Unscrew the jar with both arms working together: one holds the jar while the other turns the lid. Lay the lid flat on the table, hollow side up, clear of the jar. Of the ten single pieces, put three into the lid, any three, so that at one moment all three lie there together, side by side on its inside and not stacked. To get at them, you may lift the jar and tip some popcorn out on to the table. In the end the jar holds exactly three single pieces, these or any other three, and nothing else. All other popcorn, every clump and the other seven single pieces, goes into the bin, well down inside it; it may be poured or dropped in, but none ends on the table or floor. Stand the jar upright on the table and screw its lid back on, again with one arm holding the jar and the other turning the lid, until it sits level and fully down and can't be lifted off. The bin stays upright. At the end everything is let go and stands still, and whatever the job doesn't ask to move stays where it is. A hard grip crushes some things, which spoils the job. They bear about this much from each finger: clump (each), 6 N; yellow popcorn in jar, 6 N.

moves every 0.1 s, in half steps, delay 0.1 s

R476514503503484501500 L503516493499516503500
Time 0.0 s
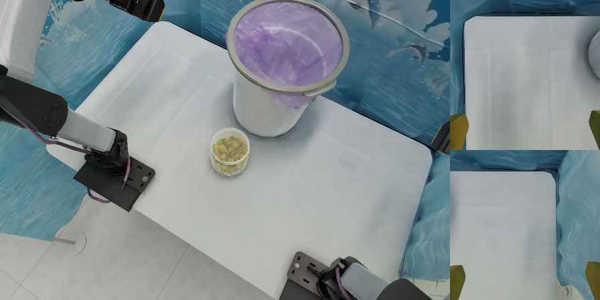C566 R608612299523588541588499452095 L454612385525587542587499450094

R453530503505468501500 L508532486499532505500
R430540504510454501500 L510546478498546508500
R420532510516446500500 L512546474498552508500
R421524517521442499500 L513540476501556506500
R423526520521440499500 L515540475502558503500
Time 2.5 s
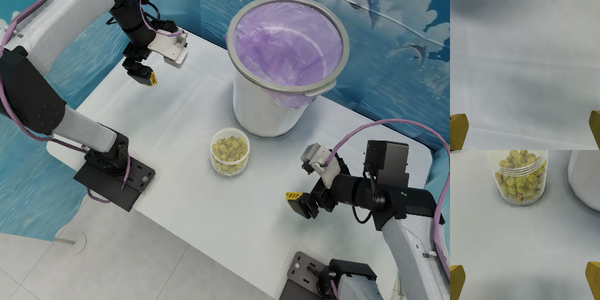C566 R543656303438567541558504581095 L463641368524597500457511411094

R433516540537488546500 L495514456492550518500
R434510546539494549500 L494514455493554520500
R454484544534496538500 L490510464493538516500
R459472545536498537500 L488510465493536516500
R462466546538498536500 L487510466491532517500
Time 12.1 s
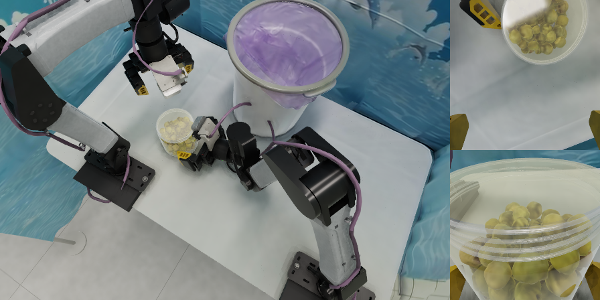C566 R474680338412526540542502591093 L464644358505600492415500447094

R492484502508500505490
R495484503507500503490
R496484505505500504490
R499486505
R500490504
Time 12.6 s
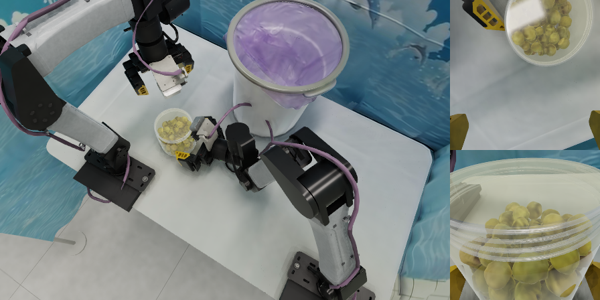C566 R473678338412524540542501591093 L464644358505600492415500447094

R501494502
R501496502
hold
hold
L494524485500494500500
L487548470500486500500
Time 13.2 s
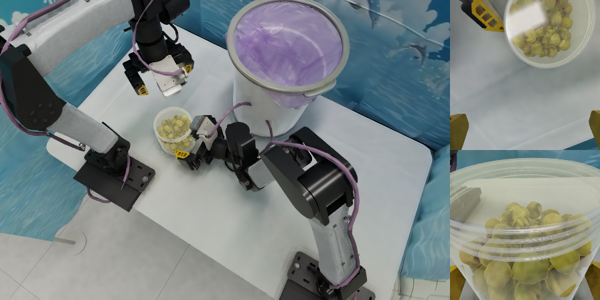C566 R473678338411523540542501591093 L464645358504600491415499447094

L484560461500482500500
L491560466503480498500
L500556477507482496500
L502552485507482496500
L507534496507486496500
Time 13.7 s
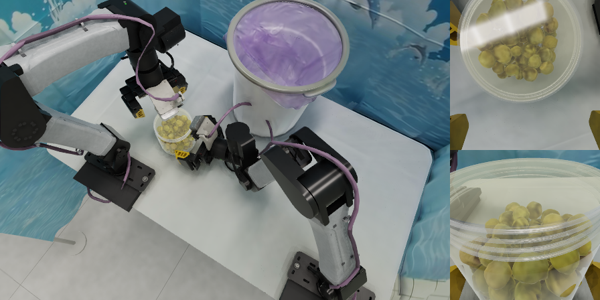C566 R473678338411523540542501591093 L459658349503599490420496440094

L509528504506490494500
L511526507506494494500
L509528504504496495500
L514520501
L518512499
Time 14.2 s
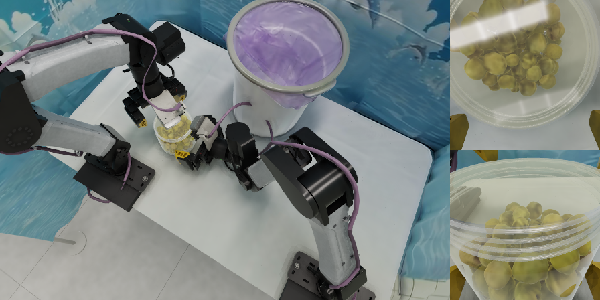C566 R473678338411523540542501591093 L459663348504600491423497436094

L519506496
L516504493
L515502491
L514500489
L511500491
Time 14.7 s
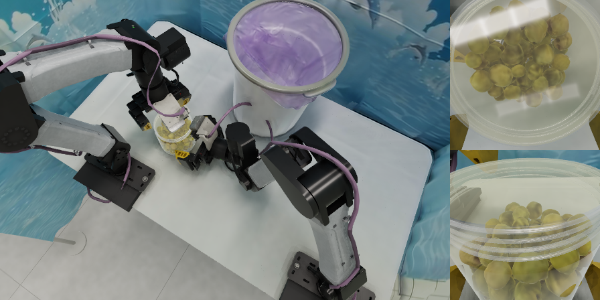C566 R473678338411523540542501591093 L462664347505600493423500436094

L508502493
L506502494
L506500494
L506500494
L506500494
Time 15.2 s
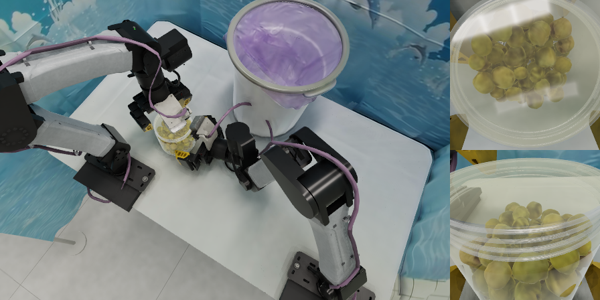C566 R473678338411523540542501591093 L462664347505600494424500435094

L504500495
L504500495
L504500495
L504500495
L505500497
L505500497
L505500497
L505500497497502499495
L505500497497502499495
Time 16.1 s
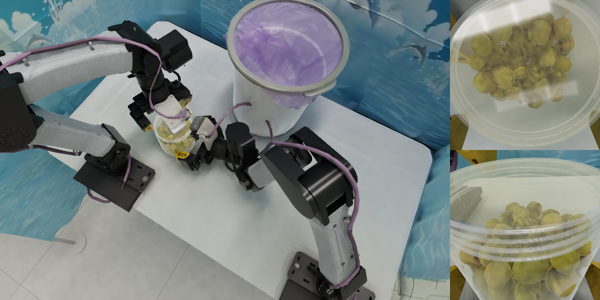C566 R473678338411523540541501591093 L462664347505600494424499435094

L505500497497502499495
L505500497497502499505
L505500497
L503500498
L503498498
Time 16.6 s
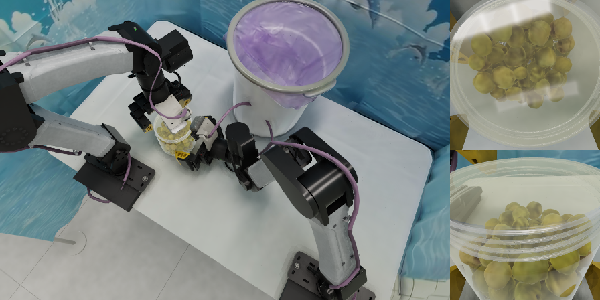C566 R473678338411524540541502591093 L462665346504600494424499435094

R500496500 L498498497499486498500
R500496500 L493498497499468498500
R500496500 L491498493499454498500
R501496502 L490498492499442498500
L491498489499436498500
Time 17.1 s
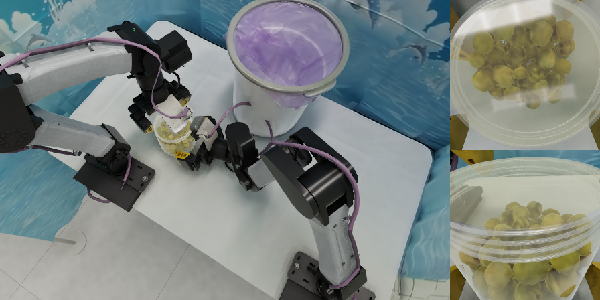C566 R473678338411524539541502591093 L461664346505600494432499427094

L491498489499432498500
L491500489499432498500
L494500490499430498500
L494500490499430498500
L496500489500430500500
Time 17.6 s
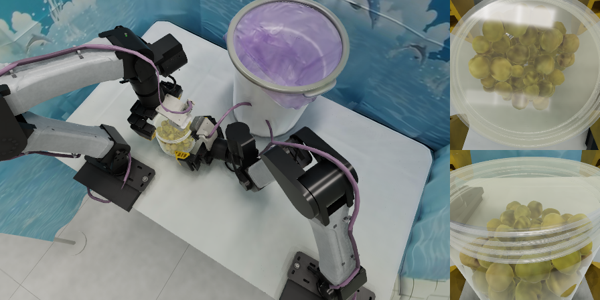C566 R473678338411523539541501591093 L460664343507600496460499408093

L497502490502430499500
L497502490502430499500
L498502492501430497500
R500498504 L499502491501432497500
R500498504 L500500493502432499500
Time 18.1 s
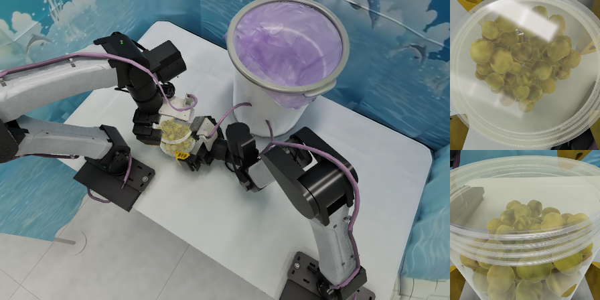C566 R473678337411523539541502591093 L460664340508600499494499400093

R499498503 L500500493502430499500
R500498504 L500500493502430499500
R500498504 L501502495501430497500
R501498506 L504502495501430497500
R501498506 L504502495501428497500
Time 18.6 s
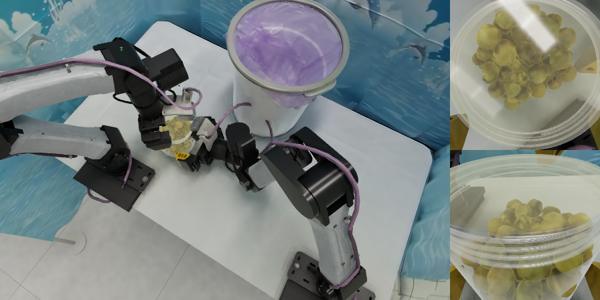C566 R473678337411524539540503591093 L460664337507600502527500404093

R500496504 L504500495502428496500
R499496505 L505500497502428496500
R499496505 L504500502503446498500
R500496504 L501502506503464498500
R500496504 L501496509503478498500
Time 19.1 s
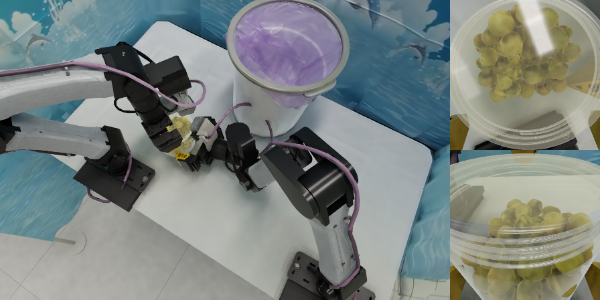C566 R473678337411524539541502591093 L461664335506600503557499418093

R499496503 L501490509504486500500
R497500499 L501484509506490499500
R497504499 L502478511506492499500
R497506499 L503474512506492499500
R500510500 L503472512505494497500
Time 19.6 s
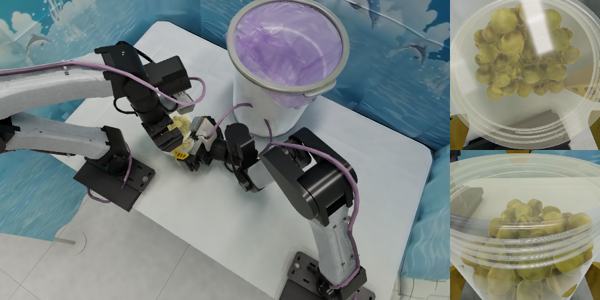C566 R472677338411522540541500591093 L461662335506600503560499420093

R500516500 L503472512506494499500
R501522497 L503476512506494499500
R501526497495498496490 L503482512506494499500
R501526497493498497490 L501488513505494497500
R501528497492498495490 L501490513507494496500
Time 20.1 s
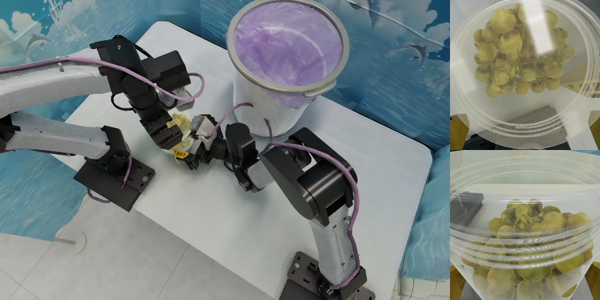C566 R472676338411520541541499591093 L461659334506600503560499420093

R501530497492498495490 L503490512507494496500
R502530496492498495490 L504492514506494499500
R502530496492498495490 L503492512506494499500
R502530496492498495490 L503494512506496499500
R502528496492498495490 L502496511506496499500
R503524493492498495490 L502498511
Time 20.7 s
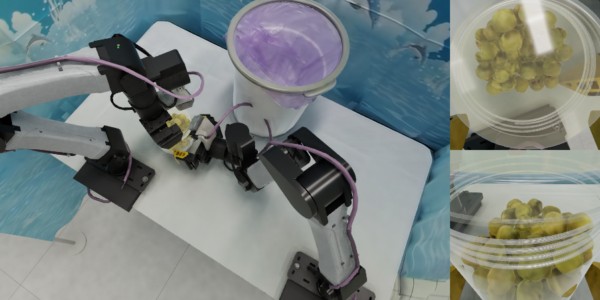C566 R472677339411521541542499591093 L461658335506600503561499420093

R502518492493498497490 L502498511
R503516486493496497490 L495500515508498502500
R502514485495496499490 L493500511508498505500
R501514486495496499490 L492500510507498503500
R501512486495496499490 L492500510505498504500
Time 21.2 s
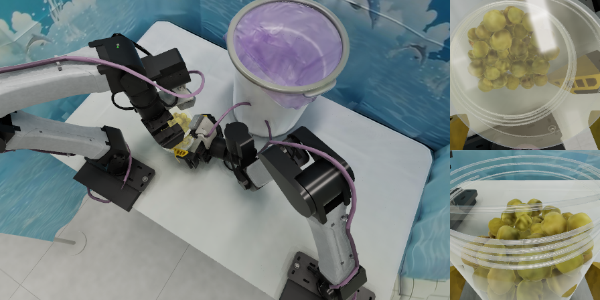C566 R472678340412522542543499590093 L463658334509600502560497420093

R501512486 L493500509
R500508488 L494500506
R500504493 L495500503
hold
hold
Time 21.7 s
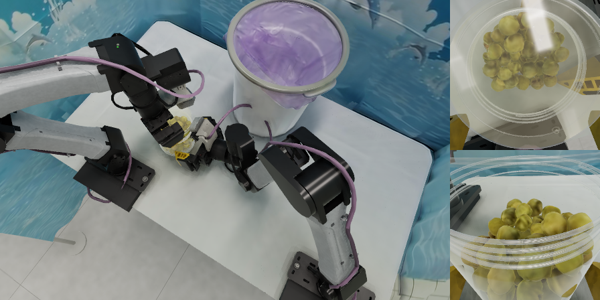C566 R473679338411523540542501591093 L462658336507600505561499421093

hold
hold
hold
R500498500503500501514
hold
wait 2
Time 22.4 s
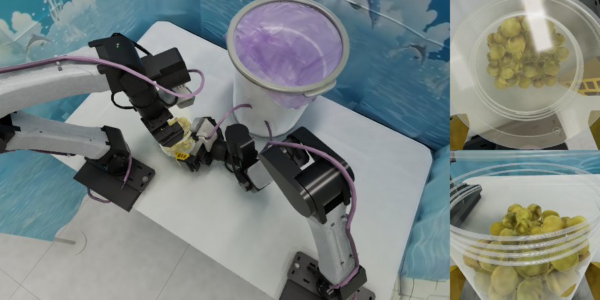C566 R473679338411523540542501591094 L462658336507600505561499421093

hold
hold
R515498494
R530496487
R548488476497500499500 L502470499501504497500
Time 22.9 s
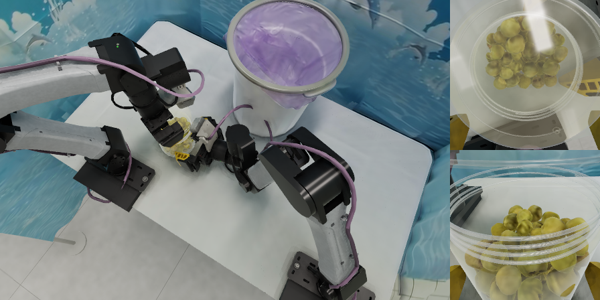C566 R474680336411523540541501591094 L462658336507600505561499421093

R562470475 L505440497500508496500
R561446478 L507424496500510496500
R553424471505502504500 L506446490499518494500
R546420461503504501500 L501474483495524496500
R544424453496504498500 L504492479494530494500
